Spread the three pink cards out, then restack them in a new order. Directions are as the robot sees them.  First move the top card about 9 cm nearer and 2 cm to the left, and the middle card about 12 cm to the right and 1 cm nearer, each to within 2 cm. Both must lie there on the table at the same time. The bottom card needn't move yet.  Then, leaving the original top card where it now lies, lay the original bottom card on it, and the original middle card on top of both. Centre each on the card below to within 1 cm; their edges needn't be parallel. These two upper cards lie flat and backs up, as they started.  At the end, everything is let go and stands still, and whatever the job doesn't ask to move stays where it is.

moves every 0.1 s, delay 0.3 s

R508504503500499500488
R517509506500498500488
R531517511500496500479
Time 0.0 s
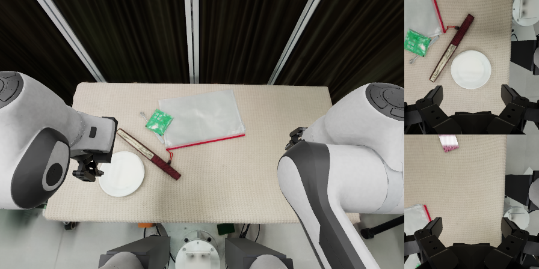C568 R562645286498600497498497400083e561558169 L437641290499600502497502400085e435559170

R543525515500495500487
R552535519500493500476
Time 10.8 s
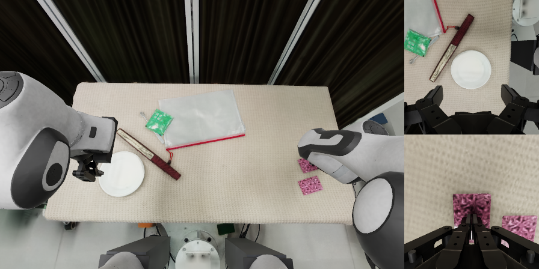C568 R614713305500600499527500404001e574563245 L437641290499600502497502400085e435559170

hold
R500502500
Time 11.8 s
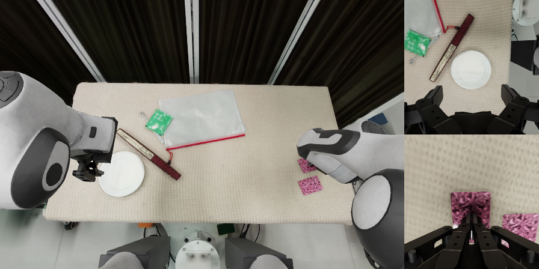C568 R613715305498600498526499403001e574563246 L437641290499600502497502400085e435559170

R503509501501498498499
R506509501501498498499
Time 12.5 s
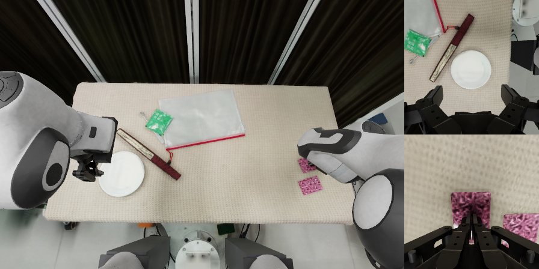C568 R614715305498600499525499403001e575564246 L437641290499600502497502400085e435559170

R539514494500497498499
R540515493500497498499
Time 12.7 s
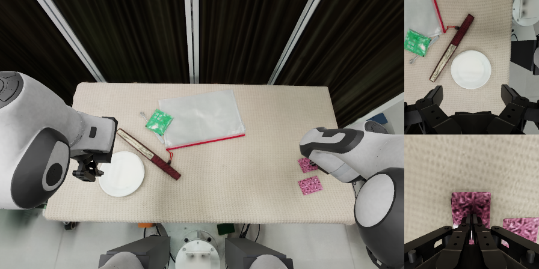C568 R617715305498600500525500403001e576564246 L437641290499600502497502400085e435559170

R540515493499497499499
R539514492499497499499
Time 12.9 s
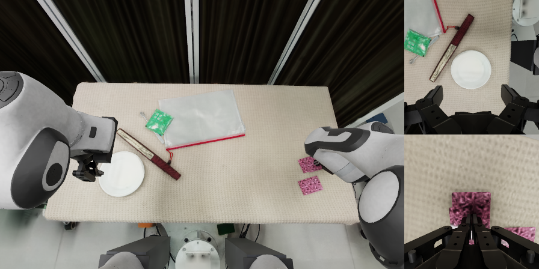C568 R623715305499600501525501403001e578565247 L437641290499600502497502400085e435559170

R529514493498497500499
R526512493498497500499
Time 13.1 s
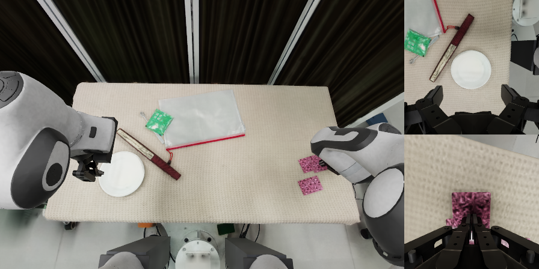C568 R627715305499600501525501403001e580565247 L437641290499600502497502400085e435559170

R523512493498496500499
R522511494498496500499
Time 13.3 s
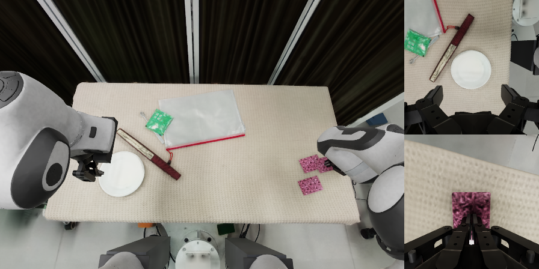C568 R632715304500600501524501403001e582566248 L437641290499600502497502400085e435559170

R521511494499497499499
R519511494499497499499
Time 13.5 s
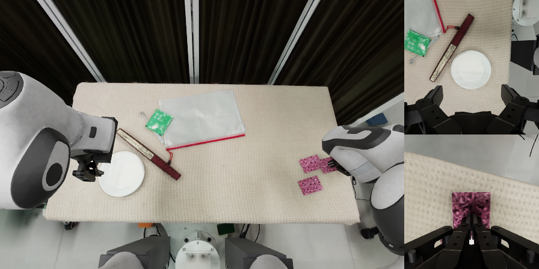C568 R635715304499600501524501403001e583567248 L437641290499600502497502400085e435559170

R517512494499497499499
R515511494499496500499
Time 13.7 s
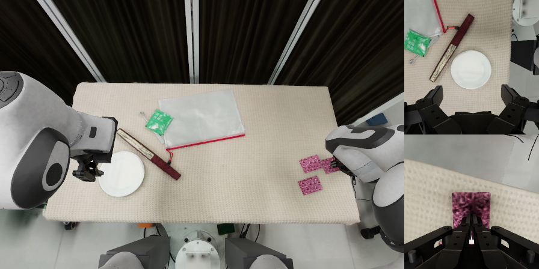C568 R638715304499600501524501403001e584568248 L437641290499600502497502400085e435559170

R512511494498496500499
R511511494498497500499
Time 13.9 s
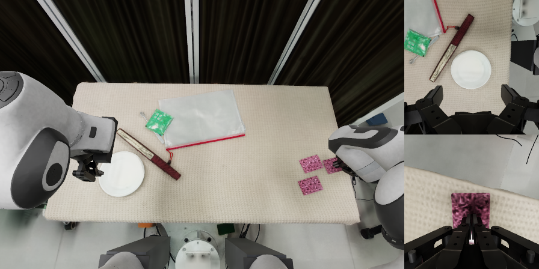C568 R640716304500600501524501403001e585568248 L437641290499600502497502400085e435559170

R511512495498497500499
R511512494499497500499
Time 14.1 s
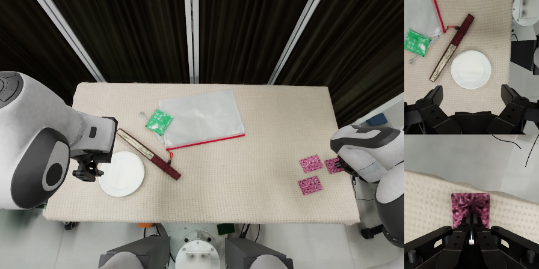C568 R641716304499600501525501403001e586568249 L437641290499600502497502400085e435559170

R510512494499497500499
R507511494498497500499
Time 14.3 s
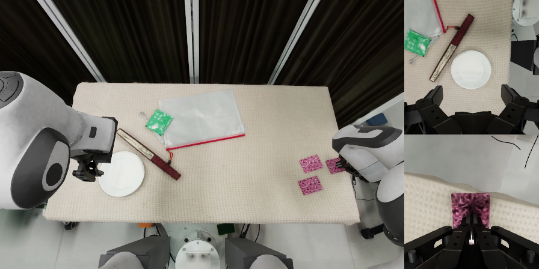C568 R642716304499600501524501403001e586569249 L437641290499600502497502400085e435559170

R505511494498497500499
R503511495498496500499
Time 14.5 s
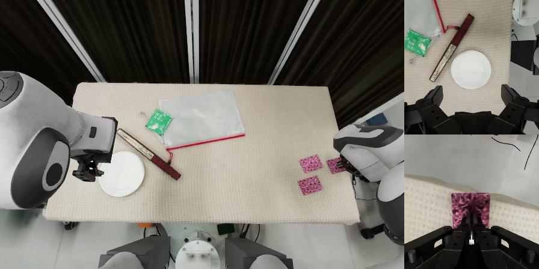C568 R644716304499600501524501403001e587569249 L437641290499600502497502400085e435559170

R500500500500500500499
hold
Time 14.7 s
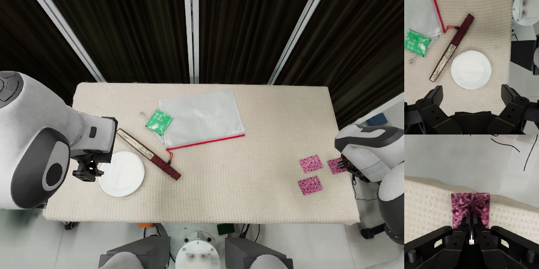C568 R644716303499600501524501403001e587569249 L437641290499600502497502400085e435559170

hold
hold
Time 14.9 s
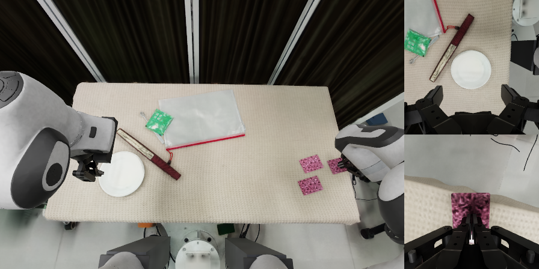C568 R644716304499600501524501403001e587569249 L437641290499600502497502400085e435559170

hold
hold
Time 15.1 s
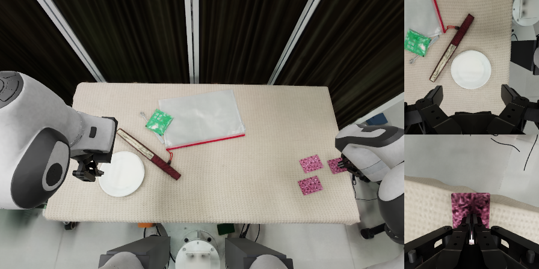C568 R644716304499600501524502403001e587569249 L437641290499600502497502400085e435559170

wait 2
R499495499
R498491499
R499488499
R499484499
R492482500500499500525
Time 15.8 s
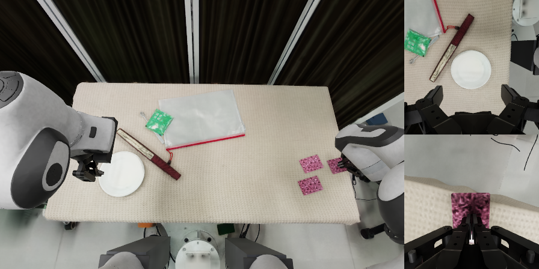C568 R644716304499600501524501403001e587569249 L437641290499600502497502400085e435559170

R485481500500499499525
R469483501500498499540
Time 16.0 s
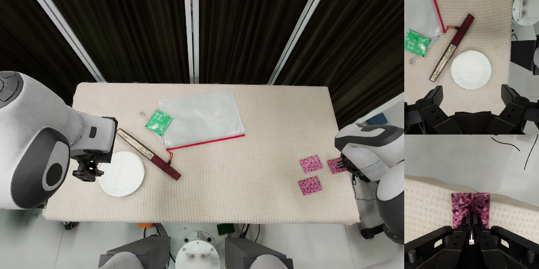C568 R643715304499600501524501403001e586569249 L437641290499600502497502400085e435559170

R455486500499498499540
R445492498499497498540
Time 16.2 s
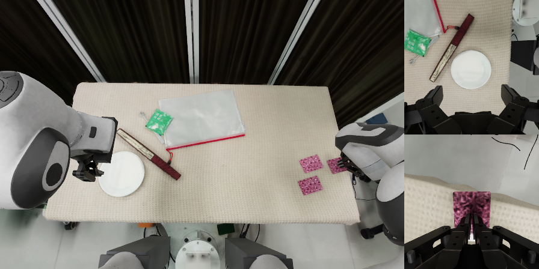C568 R642714305498600501525501403013e585568248 L437641290499600502497502400085e435559170

R441497498499497498540
R451502497500497497540
